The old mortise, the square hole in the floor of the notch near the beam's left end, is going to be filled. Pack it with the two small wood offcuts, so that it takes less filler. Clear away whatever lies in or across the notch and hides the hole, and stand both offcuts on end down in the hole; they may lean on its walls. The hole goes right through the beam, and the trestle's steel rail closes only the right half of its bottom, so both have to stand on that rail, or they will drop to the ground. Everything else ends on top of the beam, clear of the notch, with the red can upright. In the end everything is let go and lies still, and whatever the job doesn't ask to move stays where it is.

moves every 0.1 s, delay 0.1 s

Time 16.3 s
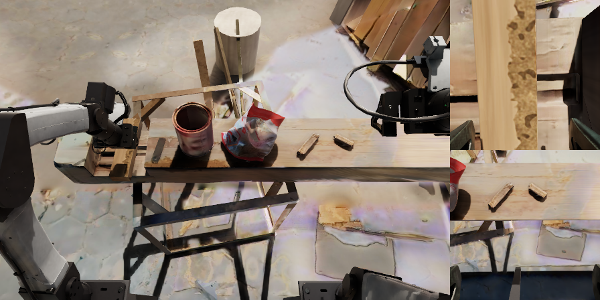C561 R583599312500588548600497505098 L425674353501595531600500496069

L494502511
L493502511502500499500
L493503510
L495502509
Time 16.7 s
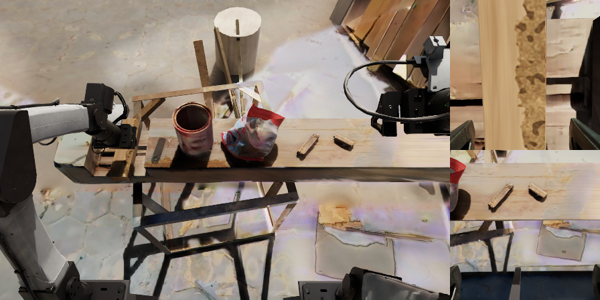C561 R583599312500588548600497505098 L423676354501595531600500497069

L497499509
L498497508
L498497508
L498497507
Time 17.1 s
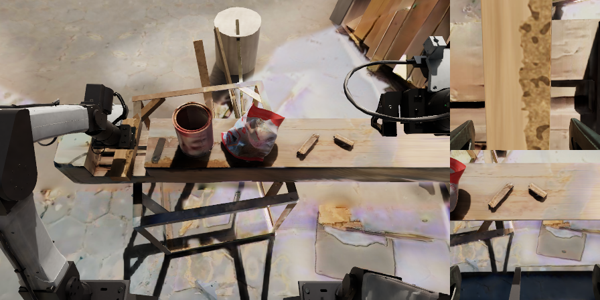C561 R583599312500588548600497505098 L422677354500595531600500498069

L498497507
L499498506
L500499504
hold
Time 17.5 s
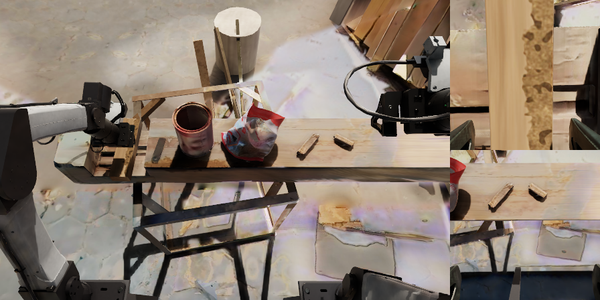C561 R583599312500588548600497505098 L422676356501595532600500497069

hold
hold
hold
L499507503501500500515
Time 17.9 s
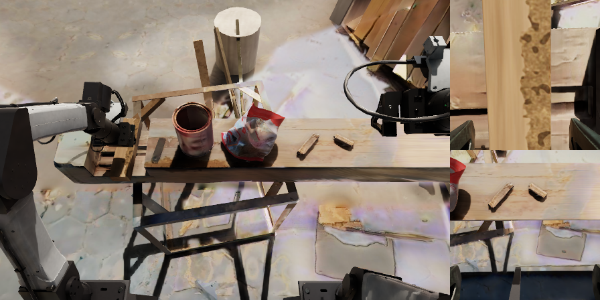C561 R583599312500588548600497505098 L422676356502595532600499497069

L498513506502500500515
L498519506502500500509
L499520503
L499517501
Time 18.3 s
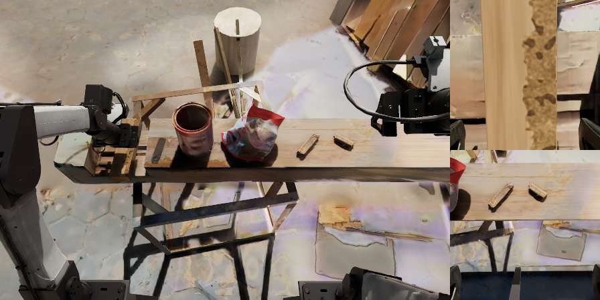C561 R583599312500588548600497505098 L421680358502594533600499497083

L500515497
L500514494499499500500
L500514492
L500513491497499500500
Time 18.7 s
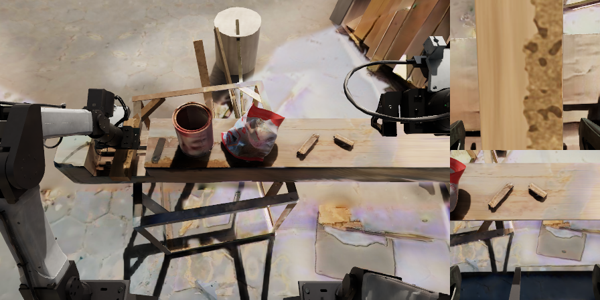C561 R583599312500588548600497505098 L421684359502594535600499497083

L500514490497499500500
L500514490497500500500
L500512490
L500509491
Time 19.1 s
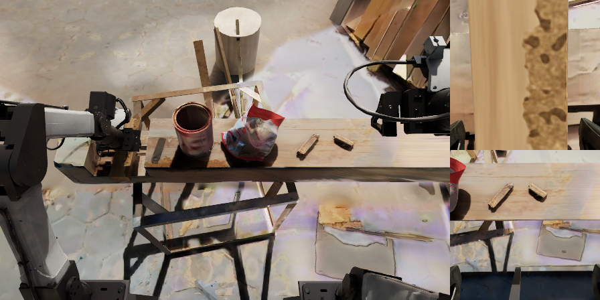C561 R583599312500588548600497505098 L421686358502594534600499497083

L500506492
L500505493
L500505492
L500506492
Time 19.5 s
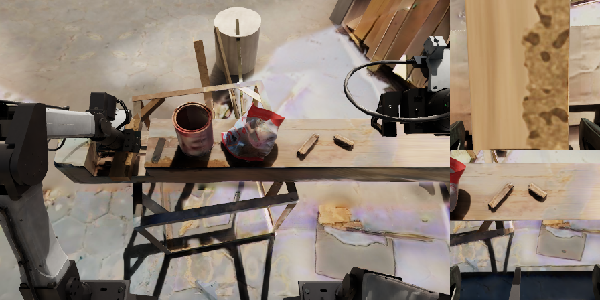C561 R583599312500588548600497505098 L421687358502594534600499497083

L500505493
L500502497
hold
hold
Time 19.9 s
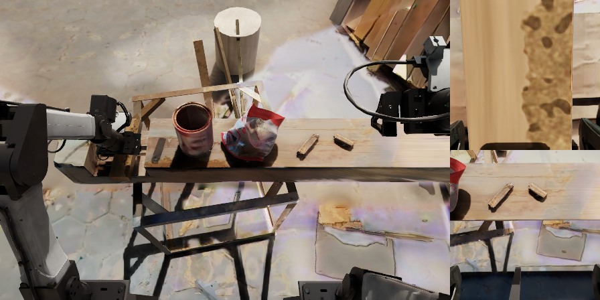C561 R583599312500588548600497505098 L421688356502595532600499497083

L500500500500499500460
L500500499500499500460
L500500499500499500460
L499500499500500500460
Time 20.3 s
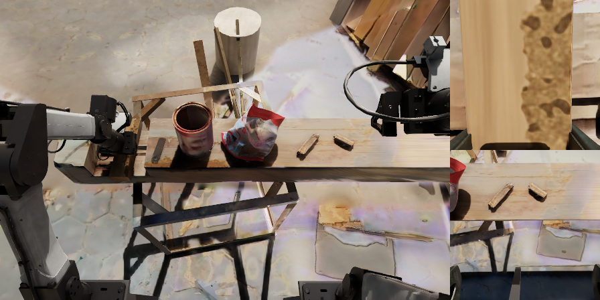C561 R583599312500588548600497505098 L422688356502595532600499497056

L499500499500500500460
L499500499499500500460
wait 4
L499485499
L500470500
L495454500
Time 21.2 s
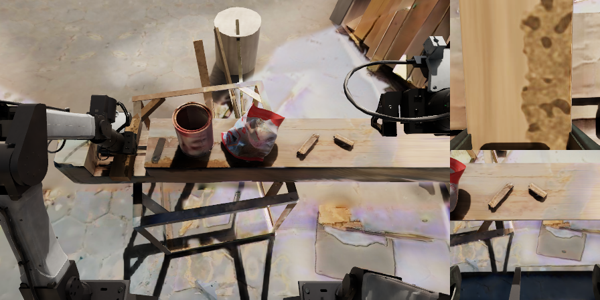C561 R583599312500588548600497505098 L421688356502595532600499497056

L492437502
L484432507504500500490
L479433512507501500490
L476440511507501500490
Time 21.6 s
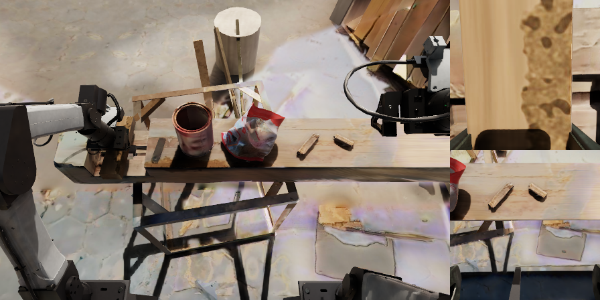C561 R583599312500588548600497505098 L417677354502596527600498499056

L476446507505502500490
L476449506504503500490
L475448507505504500490
L470454508506504500490
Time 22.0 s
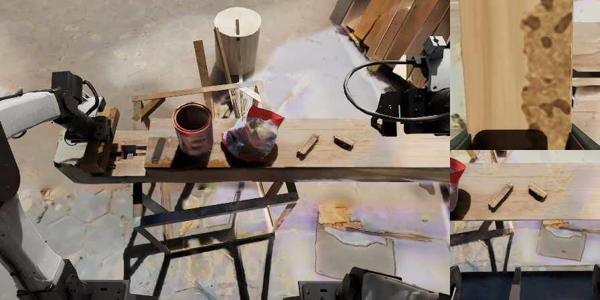C561 R583599312500588548600497505098 L408668354502596526600498500056

L467461508507504500490
L466475507507504500490
L467486508507504501490
L480487510507505501490
